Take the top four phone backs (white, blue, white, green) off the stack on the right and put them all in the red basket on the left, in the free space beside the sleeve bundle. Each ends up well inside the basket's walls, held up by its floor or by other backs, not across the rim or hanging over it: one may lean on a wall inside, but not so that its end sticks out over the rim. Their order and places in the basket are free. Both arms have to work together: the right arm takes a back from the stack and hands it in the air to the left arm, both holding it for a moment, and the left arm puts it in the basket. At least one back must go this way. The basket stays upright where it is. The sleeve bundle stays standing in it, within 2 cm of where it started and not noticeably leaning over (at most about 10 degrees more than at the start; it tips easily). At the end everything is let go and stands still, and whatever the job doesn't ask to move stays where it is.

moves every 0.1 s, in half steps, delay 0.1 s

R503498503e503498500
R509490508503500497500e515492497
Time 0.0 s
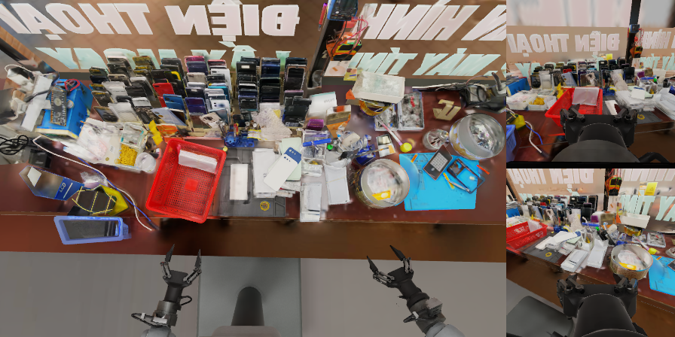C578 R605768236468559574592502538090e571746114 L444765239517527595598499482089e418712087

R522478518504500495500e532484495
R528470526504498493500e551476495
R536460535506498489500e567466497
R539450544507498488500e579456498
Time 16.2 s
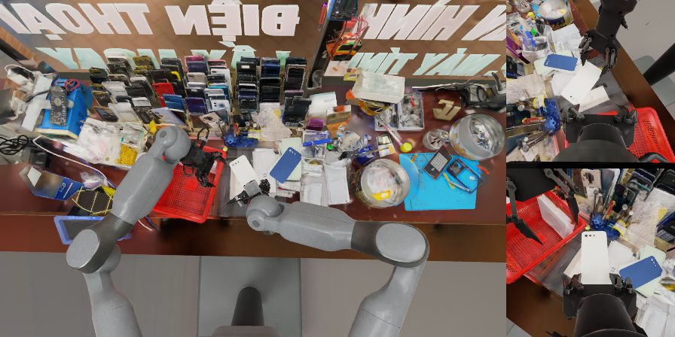C578 R497785293485592537583491555070e585674242 L470777301542589483459502409089e399704235

R489488501496450507490 L507514504499502504500
R494490508498458506490 L507510504
R496492507498464506490e490452497 L505508504500502503500e508474512
R495494503499472504490e476444504 L502508504e506468512
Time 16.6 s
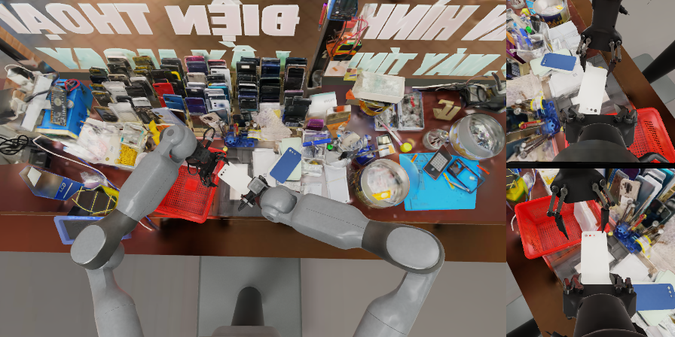C578 R493784291467591525559499581070e588667240 L472779301540590482458500409089e401701238

R500492510502476501490 L498506506
R495494506499482502490 L499504504
R499496507500490500490e476470504 L502502504500502500500
R501496506e479472504 Le506482508
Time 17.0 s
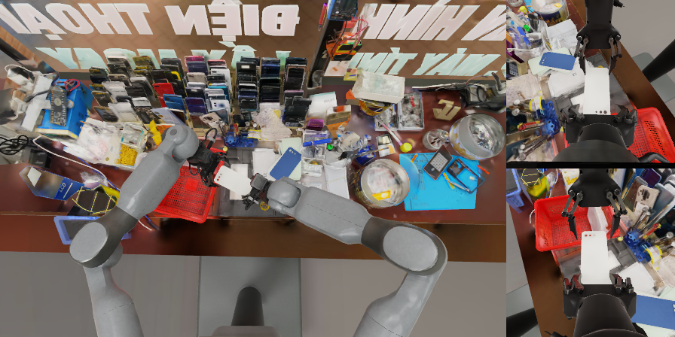C578 R492783292462590519546501589070e585660240 L473781301539590482457500410089e402698239

R502496504 Le502482507
R499498504 L492500506
R499498504 L496500505
L496498505
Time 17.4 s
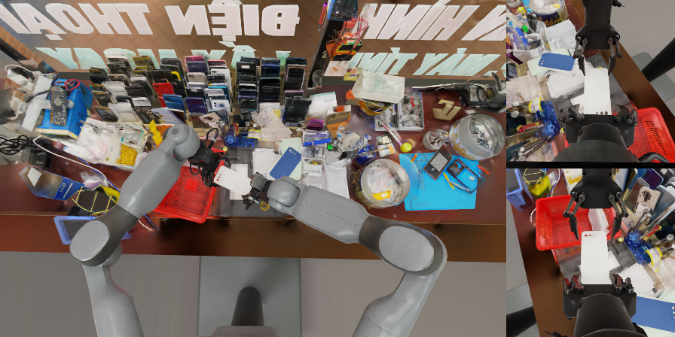C578 R492783292462591519544500590070e583657241 L473781301538590481456500410089e403696240

L496498505
L497498503
L496498505
L496498505
L497498503
L497498503
L496498505
L496498505
L497498503
L497498503
L496498505
L496498505
L497498503
L496498505
L496498505
L496498505
L496498505
L497498503
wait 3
L500508500
L504516498
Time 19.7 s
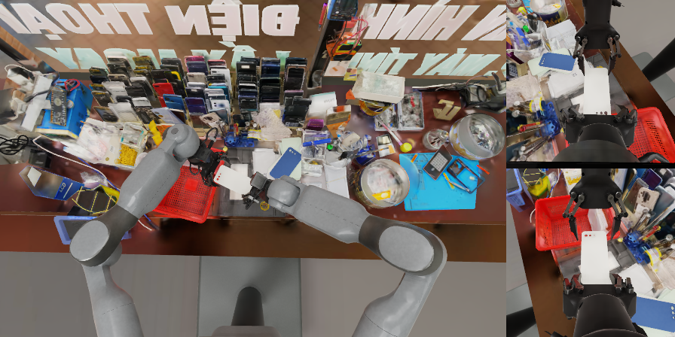C578 R492783292462591519544500590070e583657241 L473781302538590481456500410089e403696240

L504520495
Re480478502 L504520495e506492505
Re480478502 L503512497499500502460e505488507
L500504500500500503460
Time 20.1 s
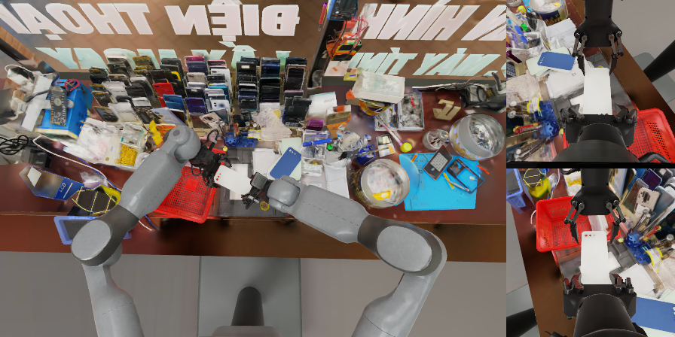C578 R492783292461590519545501590070e581656241 L474784301539590481457500410084e403696240

L502500501500500500460
L502500501500500500460
L502500501500500500460
L501500498500500500460
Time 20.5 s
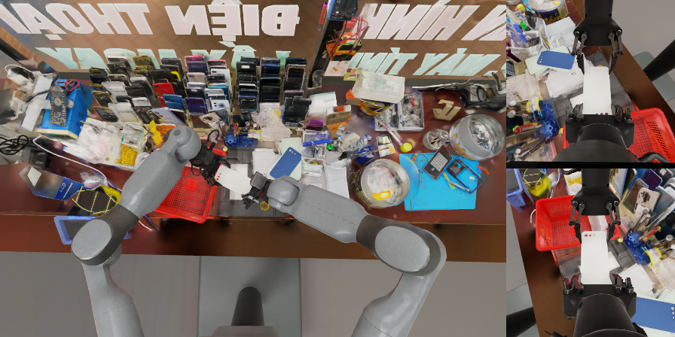C578 R492783292462590519544500590070e580654241 L474784301538590481457500410070e403695240

L501500498
hold
R500500500500500500520
R500500500500500500520
R500500500500500500516
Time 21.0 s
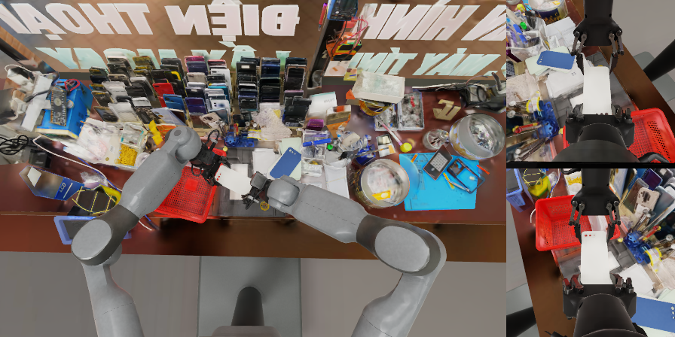C578 R492783292462591519544500590079e580654241 L474784301538590481457500410070e403695240

hold
hold
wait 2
R515494491 L490500500
R530488486 L480500499
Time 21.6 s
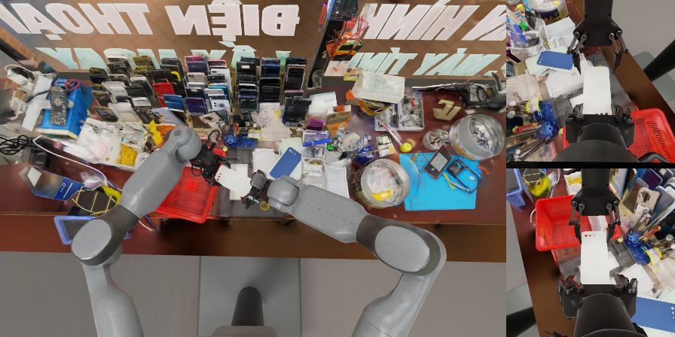C578 R493783292462591519544500590089e581654241 L474784301538590481457500410070e403695240

R540488492500520500500 L463498498500496500490
R541492497500538500500e524484483 L451496494500494500490
R533498498499548502500e512490492 L435496494500494500490e455478479
R528504507499554502500 L428494493500494500490e453476475
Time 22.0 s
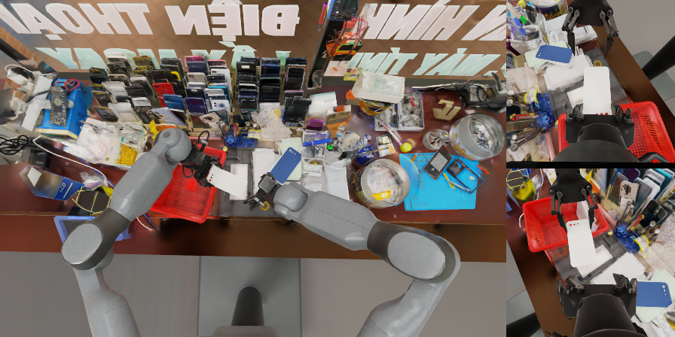C578 R500781292466591526561500579089e585652238 L465784300539590482459500409070e397694237

R525506507499554502500 L415496493502492501490
R520508504499554502500 L414496489500492500490
R519508505499554502500 L416496489500492500490
R517508504499554502500 L418498490500492500490
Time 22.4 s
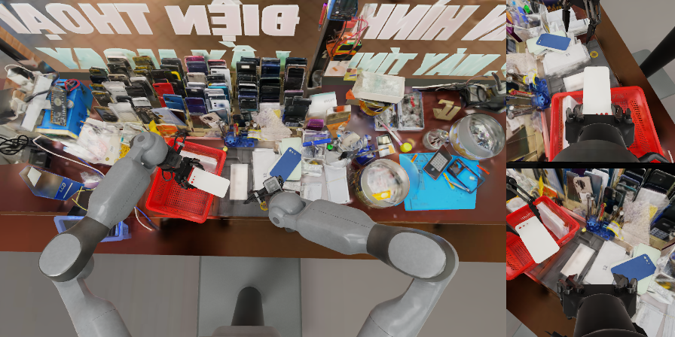C578 R507782295480590538588500547089e586655239 L448783299540590485465500406070e387691231

R516508505499554502500 L418510490500492500490
R516510505499552502500 L418520490500492500490
R518508512499554502500 L426546489499494502490
R518508512499554502500e494562513 L435562491499494502490
